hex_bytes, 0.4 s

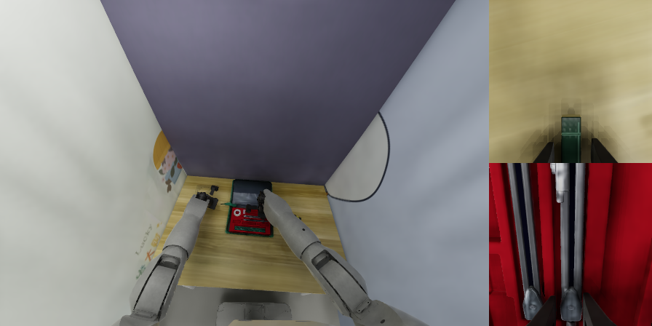R 110 917 409, 0 100 -5, 8 5 100, 16. L -205 929 508, 16 91 39, 93 -1 -36, 22. Base. Camera 944, 0 73 69, 100 0 0

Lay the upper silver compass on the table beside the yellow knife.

800805800800800800EAA800800800800800800F03800800800
